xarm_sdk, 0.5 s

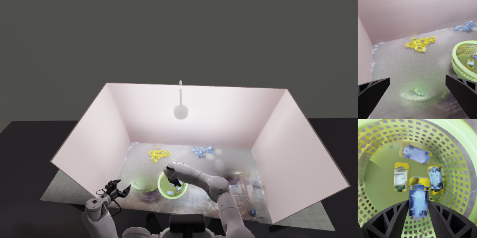R 415 89 88, 0 0 -100, -71 -71 0, 27. L 366 411 229, 76 -31 -56, -39 -92 -3, 90. Camera -52 13 1322, 68 2 -73, 1 -100 -2
right.set_servo_cartesian([415.5, 89.5, 88.4, -180.0, 0.1, -45.0])
right.set_gripper_position(255)
left.set_servo_cartesian([366.4, 410.8, 229.2, -177.3, -55.6, -25.4])
left.set_gripper_position(850)

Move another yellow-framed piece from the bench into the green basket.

right.set_servo_cartesian([413.3, 90.8, 32.4, -180.2, 0.1, -45.0])
right.set_gripper_position(128)
